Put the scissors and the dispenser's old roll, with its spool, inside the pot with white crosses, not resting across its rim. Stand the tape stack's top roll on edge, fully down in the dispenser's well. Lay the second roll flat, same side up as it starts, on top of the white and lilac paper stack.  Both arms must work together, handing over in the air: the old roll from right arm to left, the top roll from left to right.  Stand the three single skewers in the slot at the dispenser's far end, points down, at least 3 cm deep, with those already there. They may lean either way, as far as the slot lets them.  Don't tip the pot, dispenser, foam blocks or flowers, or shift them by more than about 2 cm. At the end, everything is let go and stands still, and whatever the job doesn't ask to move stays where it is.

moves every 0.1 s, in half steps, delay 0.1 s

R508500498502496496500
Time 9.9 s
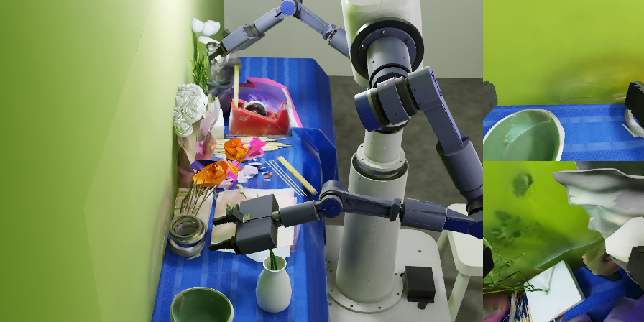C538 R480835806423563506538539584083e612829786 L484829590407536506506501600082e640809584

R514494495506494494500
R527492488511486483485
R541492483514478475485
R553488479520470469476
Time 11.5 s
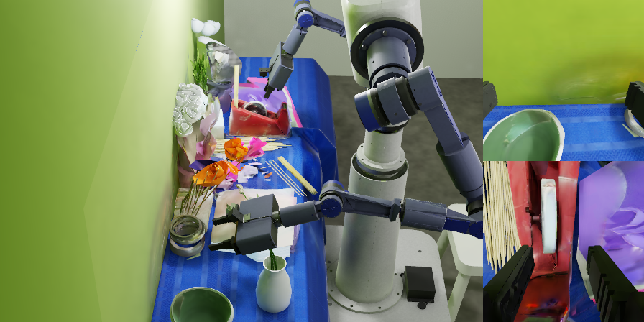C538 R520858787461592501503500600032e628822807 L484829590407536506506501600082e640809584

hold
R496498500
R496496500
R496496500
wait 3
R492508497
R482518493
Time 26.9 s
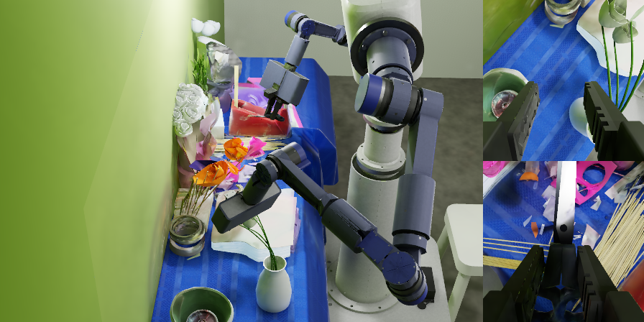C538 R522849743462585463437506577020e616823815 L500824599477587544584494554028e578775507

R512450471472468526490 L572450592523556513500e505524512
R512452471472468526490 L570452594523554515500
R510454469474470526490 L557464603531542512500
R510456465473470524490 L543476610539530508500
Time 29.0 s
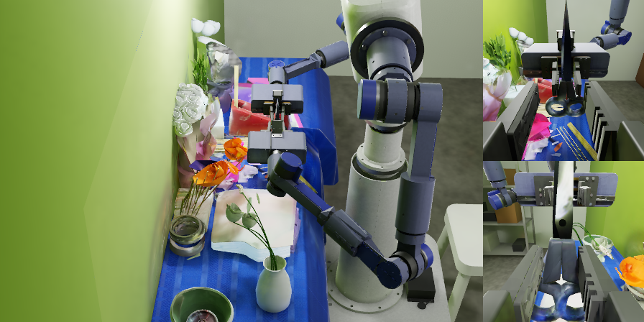C538 R526822697498500400400500502020e599824820 L525815685502507600600500498028e588820555

L507494552500502498500
L506492564
L503492556502500498500
L503494542
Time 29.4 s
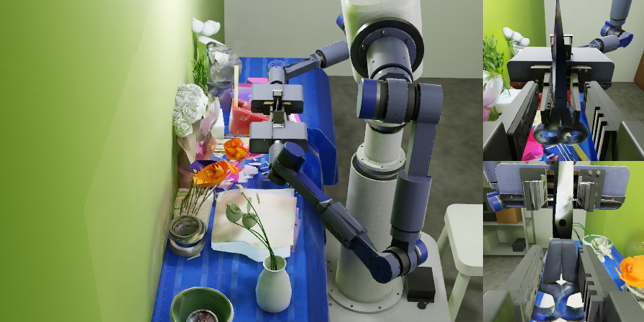C538 R526822697498500400400500502020e599824820 L526814695503507600600498497028e585823561

L501498522500500500493
L500498506500500500493
L500500500500500500486
L500500500500500500487
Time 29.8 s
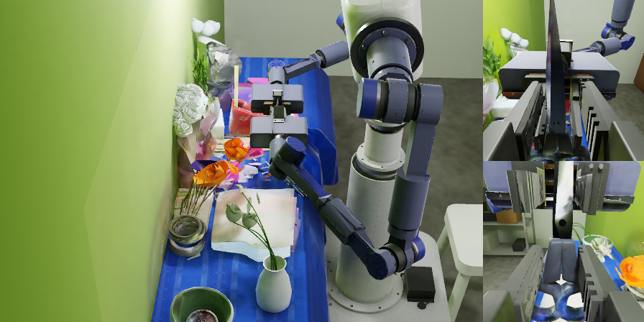C538 R526822697498500400400500502020e599824820 L527813699503507600600498497020e584824565

L500498500500500500490
L500498500500500500492
L500500500500500500493
L500500500500500500495
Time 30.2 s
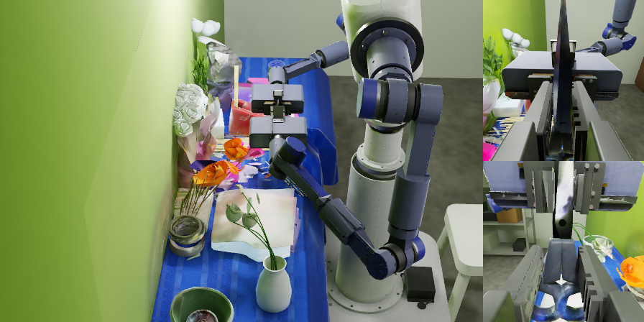C538 R526822697498500400400500502020e599824820 L526813699502507600600498498010e584824565

L500500500500500500495
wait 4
R498500500500500498514
R500500500500500500514
R500500500500500500509
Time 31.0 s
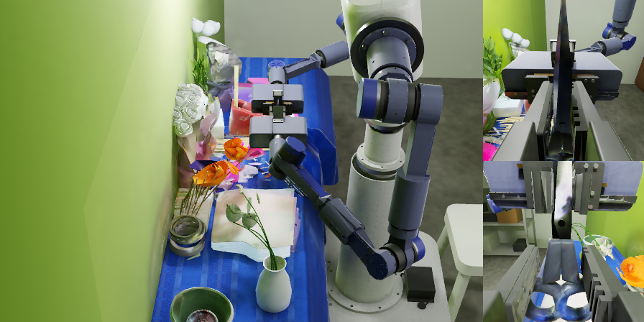C538 R526822697498500400400500502029e599824820 L526813699502507600600498498010e584824565

hold
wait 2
R500500508
R501500518
R500500534
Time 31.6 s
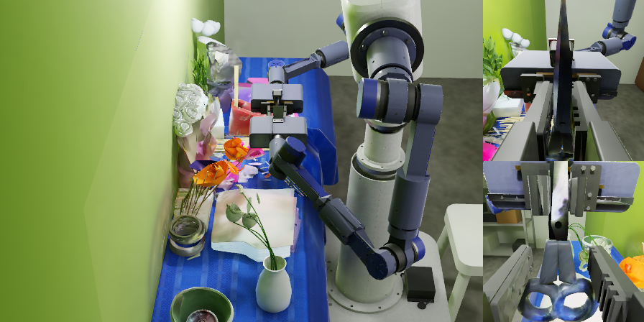C538 R526822698498499400400500502034e599823821 L526813699502507600600498498010e584824565

R501500548
R501502540
R502502526
R501500512
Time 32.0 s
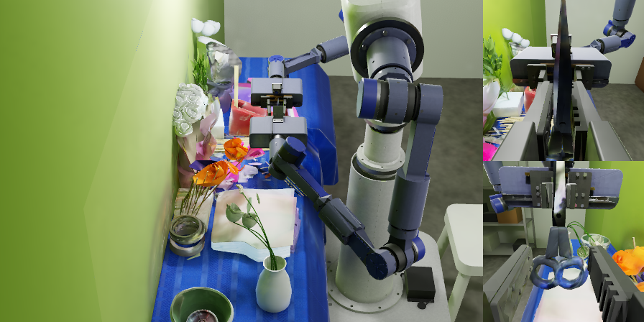C538 R526822706498499400400500502034e601822826 L526813699502507600600498498010e584824565

R500502504
hold
hold
R500502506506502500500 L499500488496500500491
R501506512510504497500 L497498476492498500491
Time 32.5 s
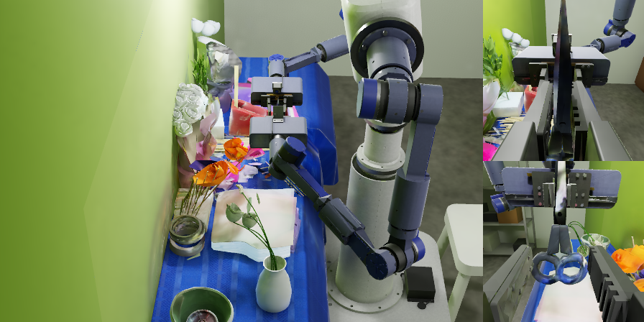C538 R526822707497500400400500503034e601821828 L526813699502508600600498498010e584824564

R500514524522512495500 L493494444484498501491
R498520534533518490500 L489492421476498501491
R499528548545522487500 L486490399470496502491
R500532558555528487500 L483488385466494502491
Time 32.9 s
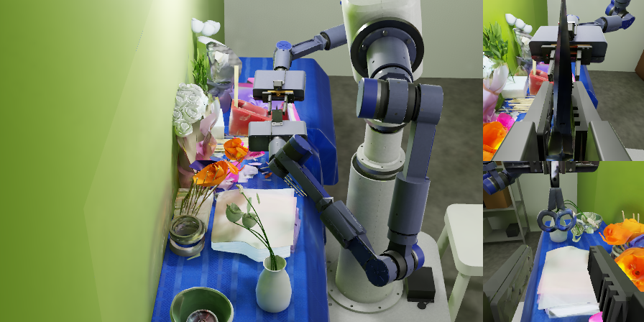C538 R526825713488520403401507513034e602816837 L525812686501521598600497500010e582820554

R498536568563532486500 L482488379464496502491
R499540574569534484500e478500503 L482488379464496502491
R495542572567542478500e483540445 L479488381464496504491
R492540565557550474500 L479490381464498502491
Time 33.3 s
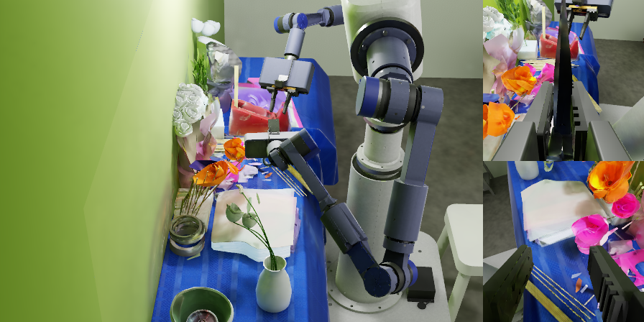C538 R527834728474565429410509542034e597811845 L521809661497545589600498504010e577810537

R497536548544554469500 L469498386466502502491e462450444
R500534536534556468500 L459504388466504504491e455452455
R502534526526560468500 L447512395464510504491
R503534520520564469500 L438520400464514506491
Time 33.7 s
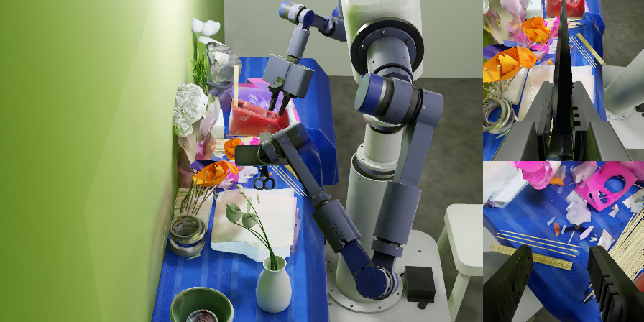C538 R526843739471589466437508577034e594823822 L514809637499567575600501501009e568800526

R503534514516566469500 L430524402466516506491
R503536512514568469500 L430528402464518504491
R500534506510570471500 L428526404464518504491
R498532504508572473500 L428526404466518504491
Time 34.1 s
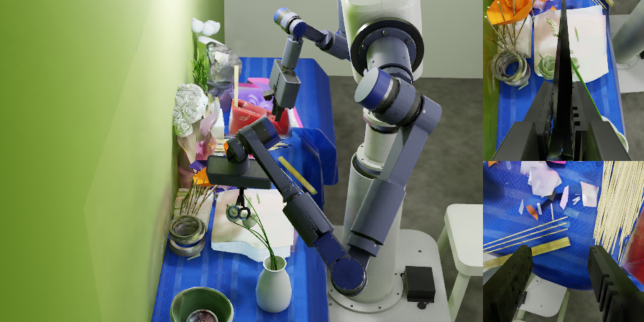C538 R527851742482598491485507599034e593828797 L500815616504584554599503488009e554791522

R496530500504576476500 L432534408466516504491
R492528495501580480500 L436538414468514504491
R487524489499580486500 L449554423472512504491e480496507
R487522485499576490500 L457568429476508505491e496504506
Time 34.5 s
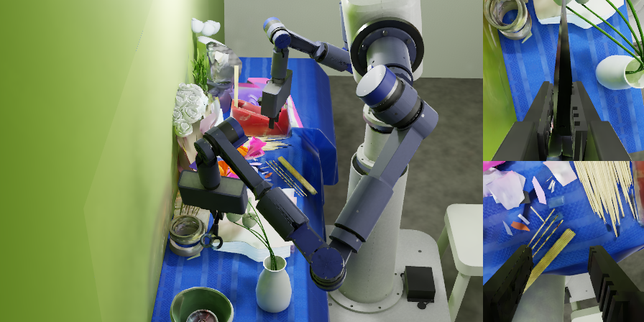C538 R525857742495600500543502590034e595828777 L487823597507594532597501475009e545786523

R489524487498566494500 L472588440480504503491
R491528487498556496500 L481600447482502503491
R497542488498544498500e533482448 L487596457486500503491
R503554490498532498500e538486462 L492588462490500503491
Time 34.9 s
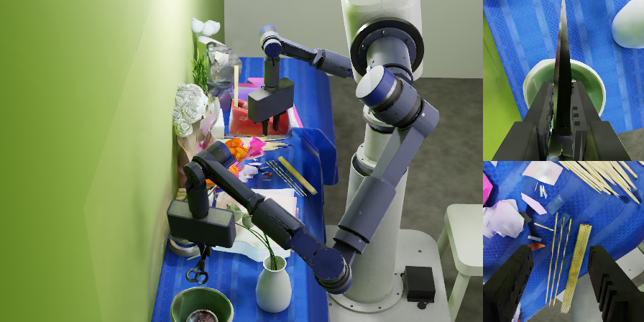C538 R523862740500600501577500563034e598825764 L481839585505598519596501472009e546787523

R510546495500516498500 L495560476494500500491
R508532500 L497536484496500500491
R504516500 L498514492
R502506500 L502504498
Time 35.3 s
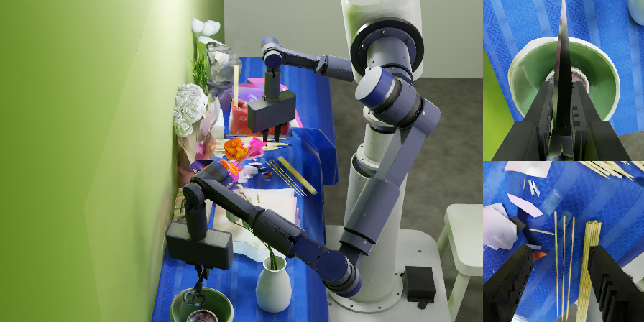C538 R524871738500600500586500552034e604823759 L479853580504599514596500472009e549789523

hold
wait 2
R500512500 L498516498
R500526500 L498530498
R500546500 L500554498
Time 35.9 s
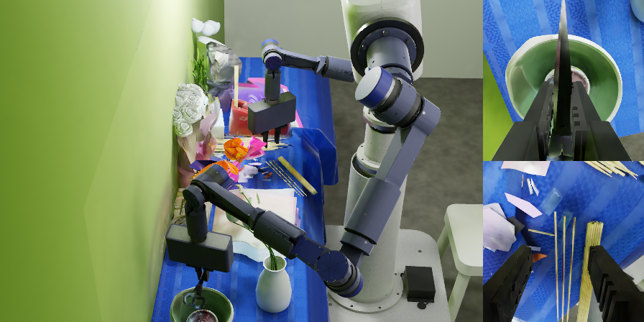C538 R524873738500600500586500552034e605823760 L479855579504599513596500472009e550790523

R500560500 L500572498
R502564502 L500576496
R502564502 L498572496
R502544500 L500550496
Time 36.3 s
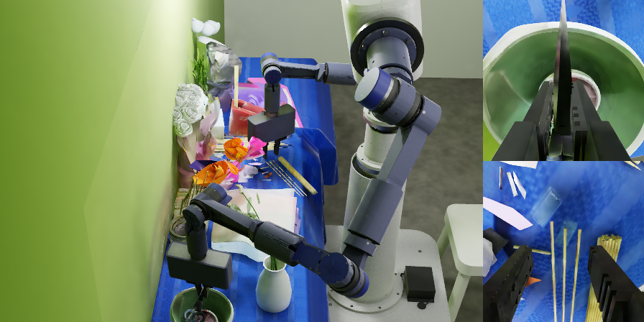C538 R524883738500600500586500552034e607823761 L479867578504599513596500472009e551792525

R500522500 L500530496
R500514500 L500522494
R500512500 L500520496
R500506500500500500495 L500512498498500500515
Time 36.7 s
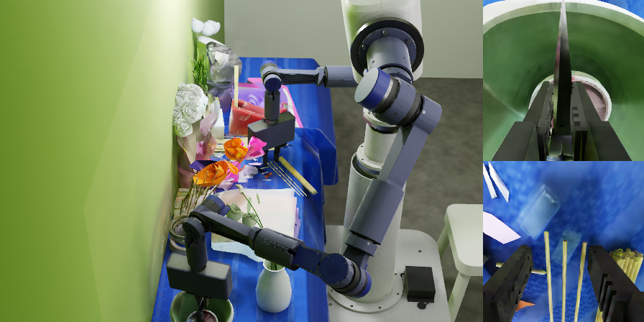C538 R524890738500600500586500552034e607824762 L478876577504599513596500472009e552794527

R500502500500500500495 L500504500498500500515
R500502500500500500495 L500500500500500500510
R500500502500500500495
R500500500500500500495
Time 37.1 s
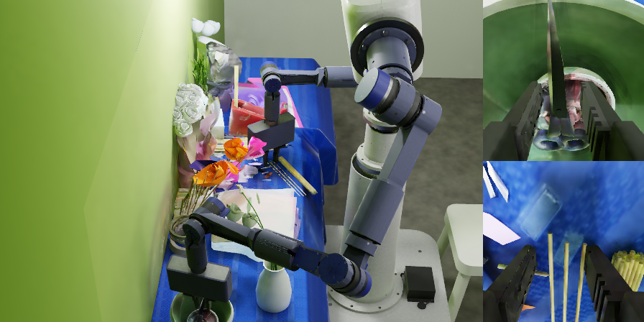C538 R523891738500600499586500552028e607824762 L478877577504599513596500472024e552795527

R502500500500500500495
R500500502500500500495
R500500500500500500495
R500500500500500500495
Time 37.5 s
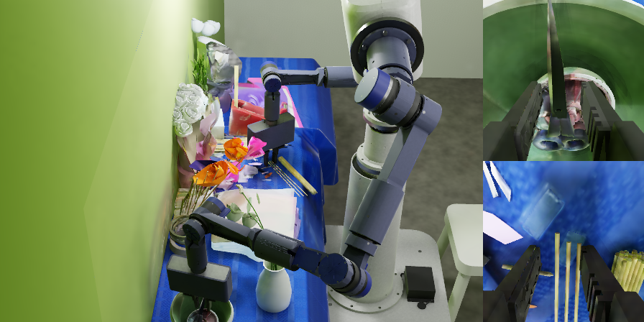C538 R523890737500600499586501551023e607824762 L478877577504599513596500472024e552795527

R500500502500500500495
R500500500500500500495
R500500500500500500495
R500500500500500500495
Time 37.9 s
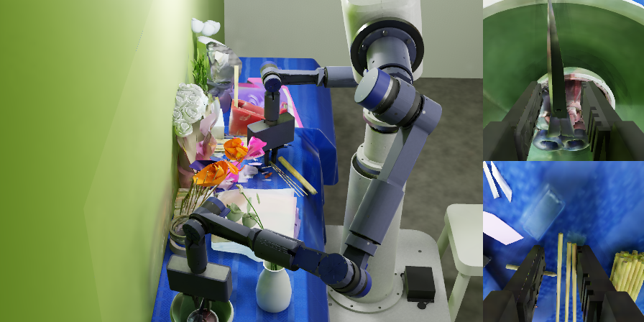C538 R523890738500600499586501551018e607824762 L478877577504599513596500472024e552795527

R500500500500500500495
R500500500500500500495
R500500500500500500495
R502500500500500498495
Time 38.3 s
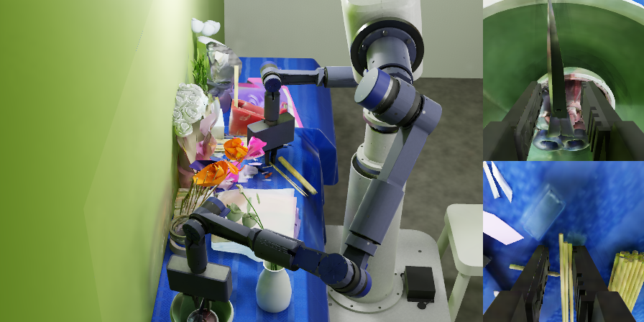C538 R523890737499600499586501551013e607824762 L478877577504599513596500472024e552795527

R500500500500500500495
R500500500500500500495
R502502500500500500495
R500500500500500500495
